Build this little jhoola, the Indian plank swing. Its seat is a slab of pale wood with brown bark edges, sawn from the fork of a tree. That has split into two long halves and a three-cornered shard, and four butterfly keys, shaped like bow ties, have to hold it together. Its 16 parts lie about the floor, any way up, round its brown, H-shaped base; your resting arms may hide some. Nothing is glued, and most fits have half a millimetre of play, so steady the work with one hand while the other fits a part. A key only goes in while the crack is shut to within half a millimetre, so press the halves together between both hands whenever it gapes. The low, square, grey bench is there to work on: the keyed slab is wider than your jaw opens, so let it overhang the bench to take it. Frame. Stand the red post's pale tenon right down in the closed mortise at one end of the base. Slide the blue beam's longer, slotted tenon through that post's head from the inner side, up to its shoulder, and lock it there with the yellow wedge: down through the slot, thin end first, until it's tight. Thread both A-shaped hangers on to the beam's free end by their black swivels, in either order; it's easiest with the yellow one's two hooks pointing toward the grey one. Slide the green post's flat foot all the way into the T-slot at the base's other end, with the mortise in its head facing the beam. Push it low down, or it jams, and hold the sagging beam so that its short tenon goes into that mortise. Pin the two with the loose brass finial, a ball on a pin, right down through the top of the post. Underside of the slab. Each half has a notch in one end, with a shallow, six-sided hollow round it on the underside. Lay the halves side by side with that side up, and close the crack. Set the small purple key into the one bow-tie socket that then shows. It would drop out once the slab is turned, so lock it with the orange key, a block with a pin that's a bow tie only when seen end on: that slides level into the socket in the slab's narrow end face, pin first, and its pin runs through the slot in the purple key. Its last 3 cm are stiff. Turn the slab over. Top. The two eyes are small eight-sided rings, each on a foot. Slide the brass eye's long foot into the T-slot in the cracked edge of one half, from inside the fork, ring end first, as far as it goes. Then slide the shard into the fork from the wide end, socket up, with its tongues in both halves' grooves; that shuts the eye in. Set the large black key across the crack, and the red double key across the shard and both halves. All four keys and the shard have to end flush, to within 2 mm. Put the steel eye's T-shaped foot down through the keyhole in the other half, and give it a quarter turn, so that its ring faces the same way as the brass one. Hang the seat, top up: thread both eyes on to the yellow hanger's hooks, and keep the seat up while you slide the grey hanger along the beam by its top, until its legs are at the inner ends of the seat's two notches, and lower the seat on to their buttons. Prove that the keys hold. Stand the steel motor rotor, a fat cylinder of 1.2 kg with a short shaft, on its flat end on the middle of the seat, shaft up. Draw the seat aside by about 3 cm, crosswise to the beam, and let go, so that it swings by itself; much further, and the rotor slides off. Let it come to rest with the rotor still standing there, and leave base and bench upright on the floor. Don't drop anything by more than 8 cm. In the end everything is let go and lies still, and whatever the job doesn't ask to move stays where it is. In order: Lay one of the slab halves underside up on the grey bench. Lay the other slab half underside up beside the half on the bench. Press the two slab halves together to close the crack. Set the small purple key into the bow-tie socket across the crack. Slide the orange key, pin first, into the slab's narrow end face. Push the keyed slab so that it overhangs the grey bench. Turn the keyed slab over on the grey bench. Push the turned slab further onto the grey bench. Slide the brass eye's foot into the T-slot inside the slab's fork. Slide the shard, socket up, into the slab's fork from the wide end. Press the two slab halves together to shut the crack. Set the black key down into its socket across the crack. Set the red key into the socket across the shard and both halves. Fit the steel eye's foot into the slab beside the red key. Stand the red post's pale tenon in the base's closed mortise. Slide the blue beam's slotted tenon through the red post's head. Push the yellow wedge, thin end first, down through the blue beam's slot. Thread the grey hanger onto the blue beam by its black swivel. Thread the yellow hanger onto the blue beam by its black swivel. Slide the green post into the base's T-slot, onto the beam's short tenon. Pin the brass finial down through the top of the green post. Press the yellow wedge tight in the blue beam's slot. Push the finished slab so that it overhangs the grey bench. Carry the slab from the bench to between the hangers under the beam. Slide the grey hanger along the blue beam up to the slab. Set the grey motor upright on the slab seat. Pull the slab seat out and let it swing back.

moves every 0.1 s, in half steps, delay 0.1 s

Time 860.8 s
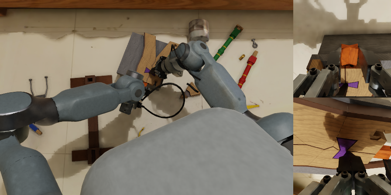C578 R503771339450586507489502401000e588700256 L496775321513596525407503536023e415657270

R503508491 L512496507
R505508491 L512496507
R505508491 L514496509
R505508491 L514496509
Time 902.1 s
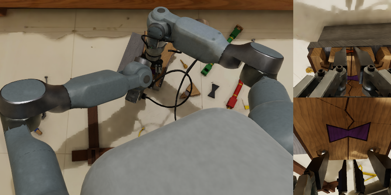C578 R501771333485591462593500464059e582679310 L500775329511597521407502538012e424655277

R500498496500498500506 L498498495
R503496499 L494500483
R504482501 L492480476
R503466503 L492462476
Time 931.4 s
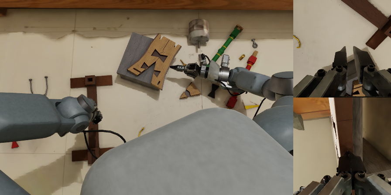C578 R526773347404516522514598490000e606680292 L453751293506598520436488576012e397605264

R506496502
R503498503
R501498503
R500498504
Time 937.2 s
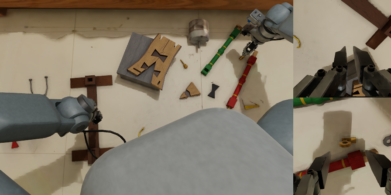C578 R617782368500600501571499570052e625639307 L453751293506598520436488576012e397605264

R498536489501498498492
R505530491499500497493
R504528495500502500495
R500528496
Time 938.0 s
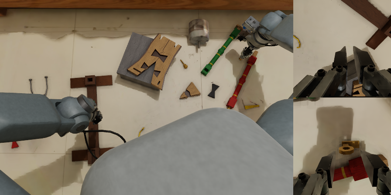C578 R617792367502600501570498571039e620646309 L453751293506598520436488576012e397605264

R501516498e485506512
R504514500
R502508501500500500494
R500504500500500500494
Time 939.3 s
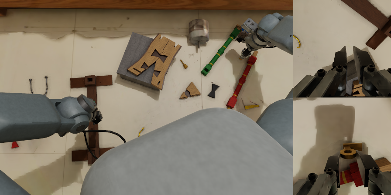C578 R617795367502600501570498571024e618647311 L453751293506598520436488576012e397605264

R500500500500500500477
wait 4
R500478500 L527504514506490496500
R500456500 L554510527512482490500
R500444504 L567512527513482488500
R484440503500506500490 L565514526513482488500
R468434499499510502490 L567514531513482488500
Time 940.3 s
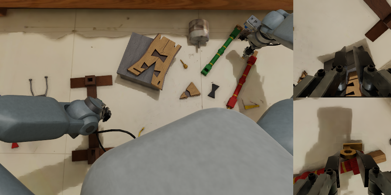C578 R618787366503600500571498570024e623641309 L462753298509595529427486567012e397613266

R461434502501510503490 L562514527513482488500
R460436500503512503490 L560512529513482488495e509568503
R453438495501514503490 L559514524511482489495e512572502
R449436494501516503490 L562514527511482487500
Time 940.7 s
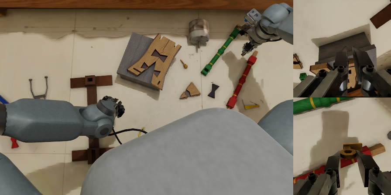C578 R612775364502600500578498563024e628633306 L474755305512591540418486556007e399625268

R464458499502508501490 L542508518507488492500
R474456497501508498490 L539510517507488492496
R469446493500514500490 L550510527512484492500
R456434497502514501490 L560514527512482490500
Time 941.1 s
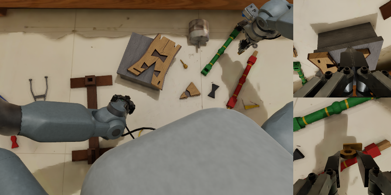C578 R604766363501600500584499555024e628623307 L484757309513587547412488546000e403635269

R470456500502508501490 L541510515507488492500
R470458495500508500490e487452512 L538510518507488492500e517552494
R463450490501514498490e484444513 L547510528512484492500e526566493
R451436494503514499490 L562514527513482488500
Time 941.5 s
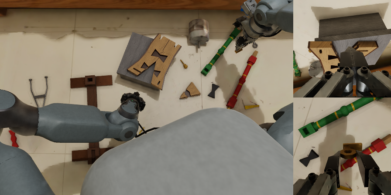C578 R598757361501600500589499546024e627613309 L493758314512583555407490536000e408646270

R467458498502508501490 L539510515507488492500
R460468494499508502490e488470508 L536510518507488492500
R451466488500516500490e482466513 L545510529512482492500e536566484
R435456491502516501490 L562514529512482490500e549582478
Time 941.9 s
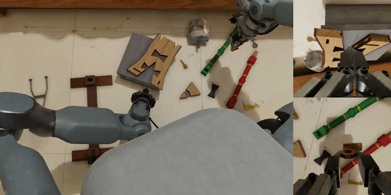C578 R590749359501600500593499537024e625606310 L502760319512577563403494525000e415656270

R458470493502508501490 L537514514507488492500
R454482491500506500490 L527516519507490494500
R438484490500514500490e458466533 L527520529507488494500
R422482486502514501490e447460540 L539522532507488492500e543558476
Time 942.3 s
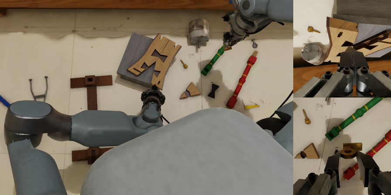C578 R580743357501600500596499528024e622602312 L511762324510572568401498516000e422668267

R459488491501506498490 L521514523506492496500e522548470
R458494487500506500490 L505522515
R441496487500512500490 L502524522
R422498481499512502490e457494531 L500528530
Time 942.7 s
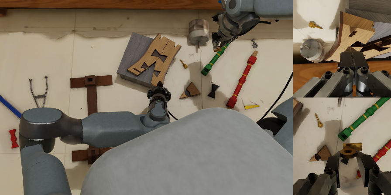C578 R569742355501600500598499519024e615597318 L515766328509570571401501512000e427675264

R451498488500506500490 L499520519e508524479
R454500487500506500490 L497508507e500524472
R440500484500512500490 L497504497
R422498481500512500490e480526520
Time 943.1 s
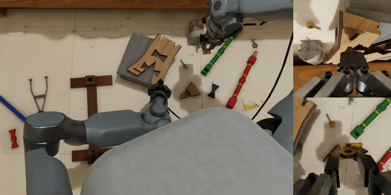C578 R558741352501600500599499511024e608597323 L516769331509570571401501512000e429678261

R449498487500506500490e502532507
R446500484501508503490 Le499514480
R438502483501514503490 Le498518476
R422502480499512502490e482544519
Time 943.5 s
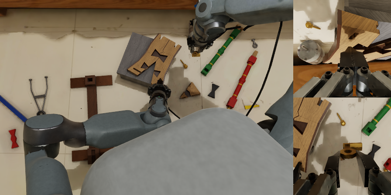C578 R546742349501600501600499503024e605602326 L515769331509570571401500512000e429679260

R451500488500508500490e506550507
R447506487499512502490
R437512485499516502490
R422514480499518504490e493592508 Le500516477
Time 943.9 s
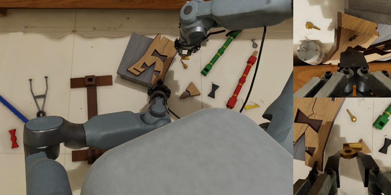C578 R535742347502600501600498494024e603611328 L515769331509570571401501512000e428680258

R449510487499512502490 Le501518475
R450516490499512502490 L499504497
R443522492502518501490e474566507
R428528482499522502490
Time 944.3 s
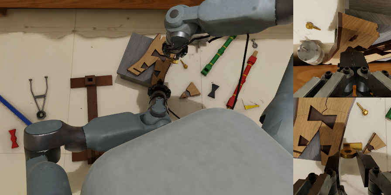C578 R524746344501600501598499483024e600624330 L515769331509570571401501512000e428682256

R454520487499514502490
R457522490499514502490 Le501514481
R450532492502522501490e472570496 Le501514479
R438536483499522502490e464582493 L496502499
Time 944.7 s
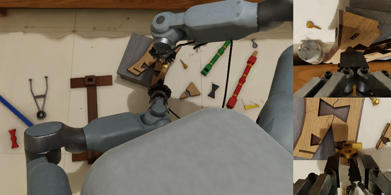C578 R514751342501600501595499470024e594634331 L516769331509570571401501512000e428683254

R458526487497514501490
R467520496500512500490
R468518499502514501490e481550487
R469518493499512502490e488560481 Le503512482
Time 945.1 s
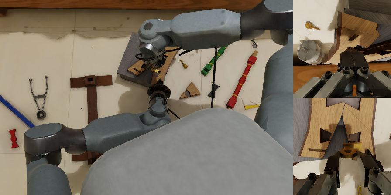C578 R506756340501600501591499459024e588645330 L515769331509570571401501512000e428684253

R476518491499510502490 Le503514482
R479512499500508500490
R483508500500506500490e491536484
R485506501500506500490e497542480
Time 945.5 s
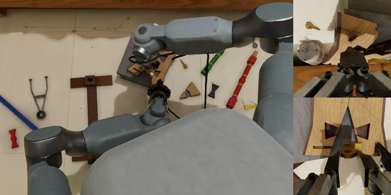C578 R501759338501600501589500454024e585653328 L515769331509570571401501512000e428685251

R485508494499506502490
R484508498501506503490
R487506501 Le504512484
R490504503e494522487 Le504512482
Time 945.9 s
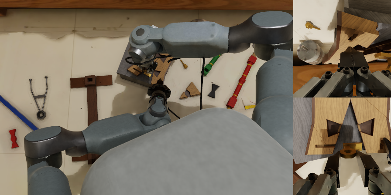C578 R499761337500600500587500450024e584659325 L515769331509570571401500512000e428685251

R494500504e498520489
hold
hold
R497498503
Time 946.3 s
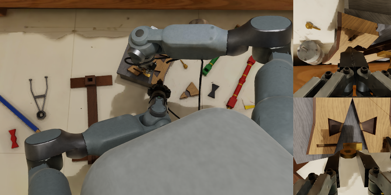C578 R498761337500600500586500450024e584661324 L515769331509570571401501512000e429686249

hold
hold
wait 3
R498510499498502499490 L504506501
R497518501 L506510502497498501500
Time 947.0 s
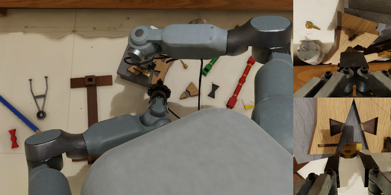C578 R498761338500600501586500450024e584661324 L515769331509570571401501512000e429686249

R498516499 L506510502
R498514499 L502508501
R496514499e496520488 L496510499
R499514497e497522486 L499508497e503510486
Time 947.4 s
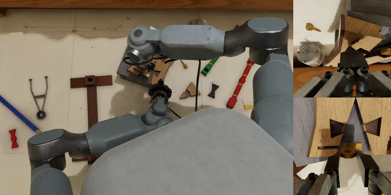C578 R497764338500600500586500449024e582663323 L516771331508571570401500511000e430687249

R498514495 L497508497e503510482
R497514501 L494512493
R497512501 L494512493
R499506502 L494510493
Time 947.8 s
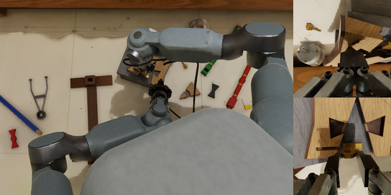C578 R497767338500600500586500449024e582666322 L516771332509570571401501511000e431688247

L494510493
L494510493
L494510493
L496510494
L494510493
L494510493
L496510494
L496510494
R498500499500502500490 L494510493
R496500500 L494510493
R495500502 L494510493
R497502503 L494510493
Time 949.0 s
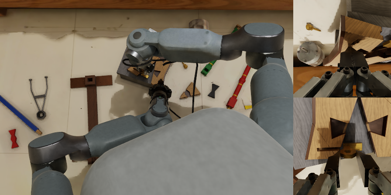C578 R496767338500600500586500449024e581666322 L516771332509570571401501511000e431688247

L496510494
R497502501 L496510494
R497500501 L494510493
R497500501 L494510493
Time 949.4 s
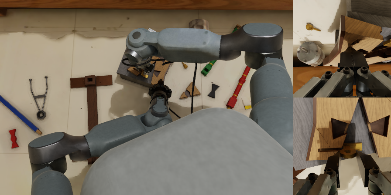C578 R496768338500600500586500448024e581666322 L516771332509570571401501511000e431688247

R499502502e498510493 L494510493
R497502501e498512493 L494510493
L496510494
R498502499 L496510494
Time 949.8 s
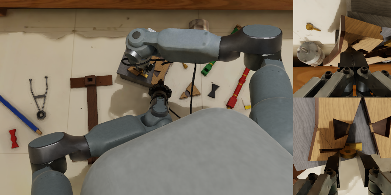C578 R495768339500600500586500448024e580667321 L516771332509570571401501511000e431688247

R496500499 L494510493
R498500499 L494510493
R500500500 L494510493
L496510494
L496510494
L494510493
L494510493
R501498503499498502490 L494510493
R500498504 L496510494
